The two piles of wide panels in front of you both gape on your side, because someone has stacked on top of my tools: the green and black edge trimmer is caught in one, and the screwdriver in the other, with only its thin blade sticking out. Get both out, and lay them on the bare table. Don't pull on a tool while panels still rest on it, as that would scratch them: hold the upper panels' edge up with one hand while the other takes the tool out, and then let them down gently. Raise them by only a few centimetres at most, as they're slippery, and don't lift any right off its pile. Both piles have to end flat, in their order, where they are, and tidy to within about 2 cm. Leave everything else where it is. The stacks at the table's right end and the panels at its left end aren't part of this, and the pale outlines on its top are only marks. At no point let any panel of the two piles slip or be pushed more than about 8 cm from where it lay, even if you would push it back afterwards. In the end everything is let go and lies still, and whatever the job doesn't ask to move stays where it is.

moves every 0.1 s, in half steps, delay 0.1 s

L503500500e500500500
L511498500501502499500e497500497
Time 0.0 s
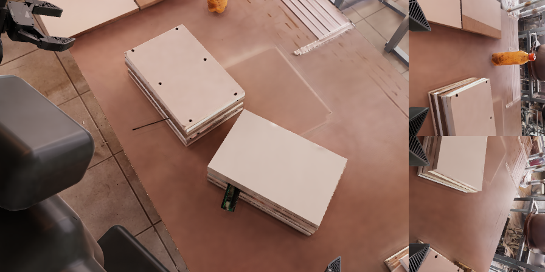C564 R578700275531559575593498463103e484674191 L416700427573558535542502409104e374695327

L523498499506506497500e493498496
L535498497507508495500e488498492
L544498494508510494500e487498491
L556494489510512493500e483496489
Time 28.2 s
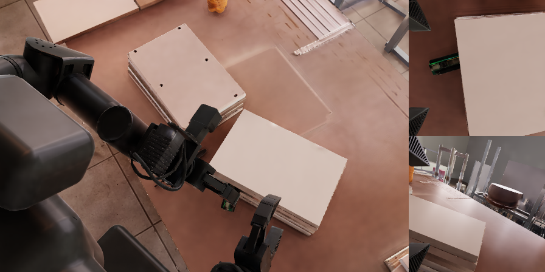C564 R540702306549529582515590459102e483656177 L510719316546588491570457443104e411673371

hold
hold
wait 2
R504508504502502504500 L503502500499498501500
R510516507506504508500 L503504500499496501500
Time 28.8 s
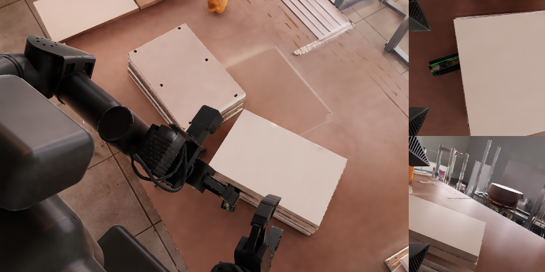C564 R540703306550530582514590459102e483657177 L510720316546588491570458442104e412673371

R512522511507504510500 L503506500499492504489
R512524511506504511500 L504508498497490506489e517494499
R509518511505502510500 L506508497496492504491e519488503
R509518511507502510500 L506510500497490506485
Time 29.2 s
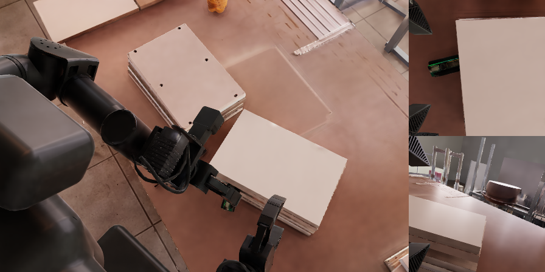C564 R543707307550530582506592462102e483661179 L511721315543590492575459448094e414673370

R512522511507504510500 L507512501496486507488
R510522509505504510500 L505512494496488507491
R509518511506504511500 L504514496495486509485e522492496
R510520512507504510500 L507514495493484507488e525486499
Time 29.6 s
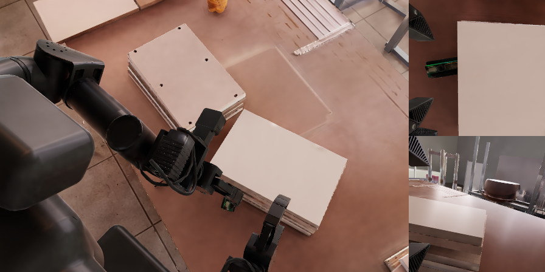C564 R545711309550530581498594467102e483664182 L511724315539592493582462457081e417673369

R509520511506504508500 L508510500497488506491
R509520511506504511500 L507510498497492506489
R510522512508504512500 L506512497497492506491
R510518509506502508500 L504510498497492503493e519486503
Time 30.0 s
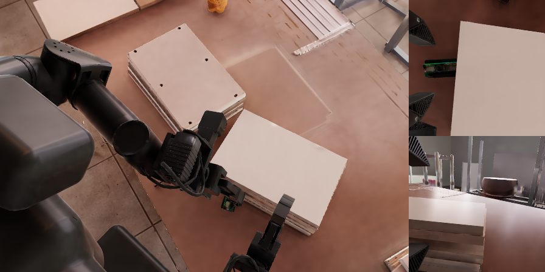C564 R548716311550530581490595471102e482668185 L513726315536593494586465464067e421671368

R509516511505502507500 L504510498497492503493e520480508
R512516514505502507500 L504508504500496503495
R508512512503502506500 L506506500
R508506515 L504510498499498501495
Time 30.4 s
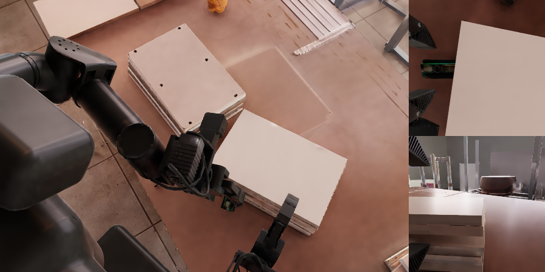C564 R550719312550530581486596474102e483670187 L513728315534594494588465468061e423669368

R506504517 L504512498e514486505
R505502513501500501500 L501510499e514480508
R505502513 L504506504
R505502513 L504506501
